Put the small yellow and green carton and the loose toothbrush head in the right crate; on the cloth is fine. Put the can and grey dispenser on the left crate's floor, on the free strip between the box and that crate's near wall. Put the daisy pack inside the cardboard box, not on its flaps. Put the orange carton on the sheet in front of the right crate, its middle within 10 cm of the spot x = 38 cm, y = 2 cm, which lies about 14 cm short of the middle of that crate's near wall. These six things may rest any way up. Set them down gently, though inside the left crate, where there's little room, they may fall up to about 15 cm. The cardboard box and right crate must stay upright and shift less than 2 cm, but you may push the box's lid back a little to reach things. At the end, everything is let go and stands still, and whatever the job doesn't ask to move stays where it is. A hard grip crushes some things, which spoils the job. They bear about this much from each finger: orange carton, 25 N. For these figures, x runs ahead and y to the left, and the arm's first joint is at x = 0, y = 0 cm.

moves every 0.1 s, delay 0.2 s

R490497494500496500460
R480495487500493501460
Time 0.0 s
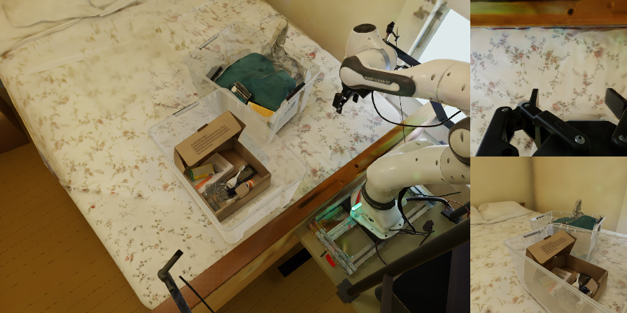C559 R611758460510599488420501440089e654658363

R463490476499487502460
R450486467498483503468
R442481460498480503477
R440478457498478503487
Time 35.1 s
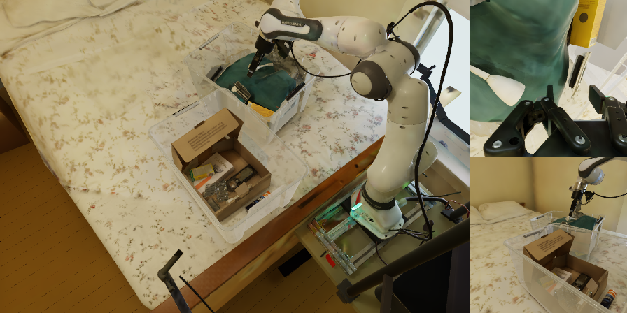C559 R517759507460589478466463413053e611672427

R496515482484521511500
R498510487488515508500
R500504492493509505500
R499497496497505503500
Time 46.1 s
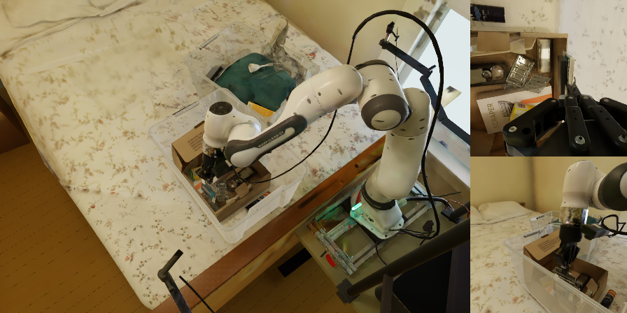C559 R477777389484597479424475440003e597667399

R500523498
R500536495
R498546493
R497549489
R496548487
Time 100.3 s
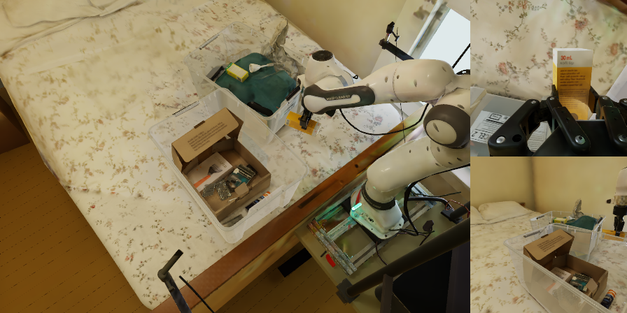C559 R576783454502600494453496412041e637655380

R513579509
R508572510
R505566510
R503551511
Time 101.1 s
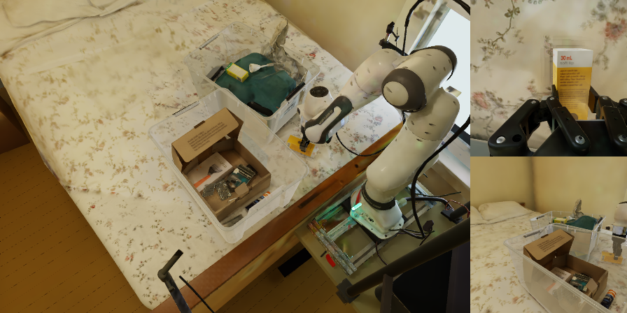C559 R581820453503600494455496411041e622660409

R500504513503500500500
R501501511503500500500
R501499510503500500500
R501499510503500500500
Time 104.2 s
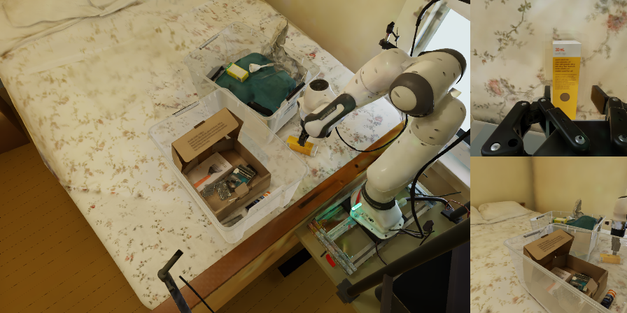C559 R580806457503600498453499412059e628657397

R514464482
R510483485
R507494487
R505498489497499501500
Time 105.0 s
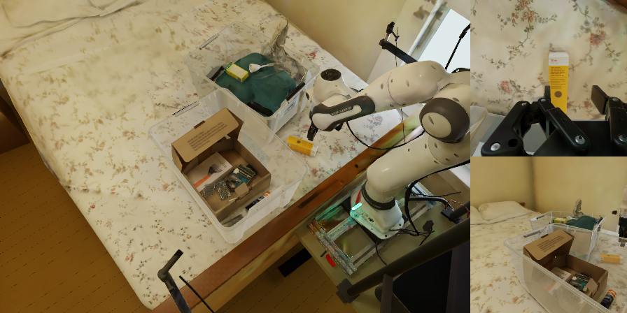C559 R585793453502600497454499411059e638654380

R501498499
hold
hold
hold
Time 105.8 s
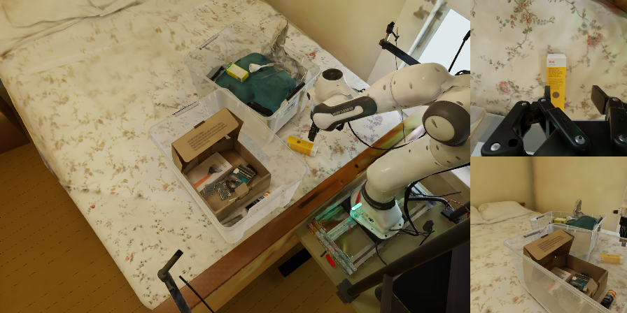C559 R585792452502600497454499411059e639654378

hold
hold
hold
hold
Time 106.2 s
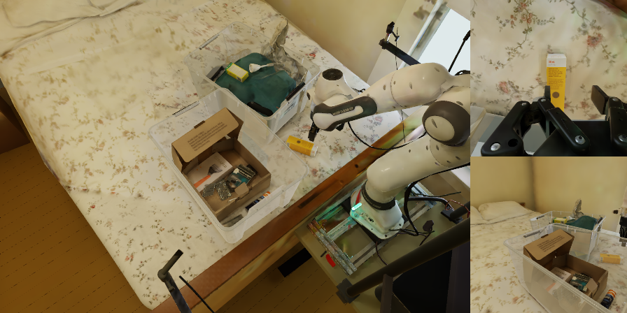C559 R585792452502600497454499411059e639654378

hold
hold
hold
hold
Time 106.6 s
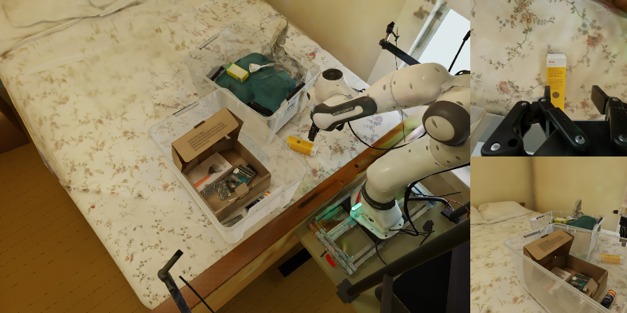C559 R585792452502600497454499411059e639654378

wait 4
R499500501
R498500501
R498500502
R499500502
R499500502
done
